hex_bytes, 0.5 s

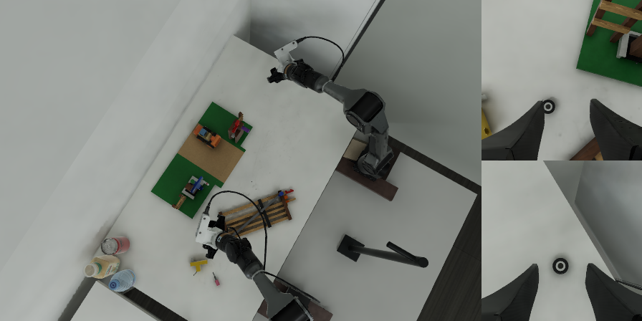R 145 1386 577, -25 86 44, 87 0 50, 44. L -117 1366 -18, -51 83 23, 29 -8 95, 43. Camera 1440, 0 99 17, 100 0 0

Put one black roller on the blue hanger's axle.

80080080080080080080F8047FC7F97F27F781380F
